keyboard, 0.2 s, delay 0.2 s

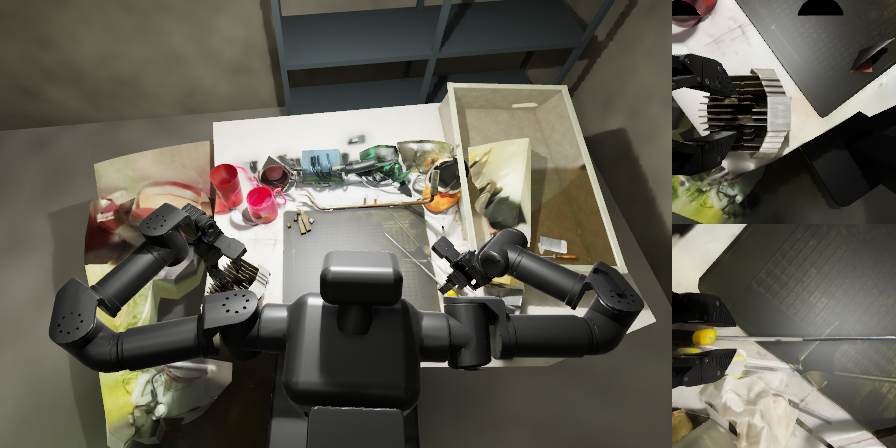R 367 1234 434, -9 99 11, 74 -1 68, 29. L -315 1102 435, 10 99 -8, -55 -1 -83, 49. Camera 1275, 0 88 47, 100 0 0

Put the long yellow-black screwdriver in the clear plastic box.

R> d2 f6 s1 e1 j1 x1
